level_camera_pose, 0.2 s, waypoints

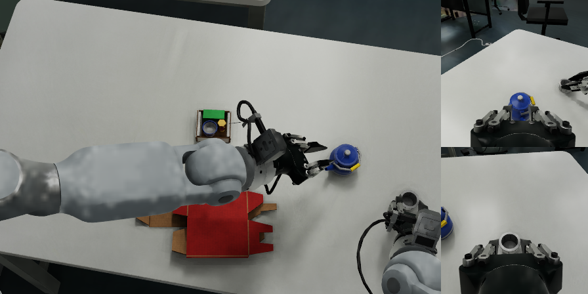R 368 1174 374, 23 70 67, 95 0 -32, 37. L 201 1108 443, 72 61 32, 40 0 -92, 27. Camera 1204, 0 92 38, 100 0 0
R592794344523570567595500468037 L550777361572561532540500408027

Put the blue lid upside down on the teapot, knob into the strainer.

R592794344523571567595500468030 L557782363572561532540500408026
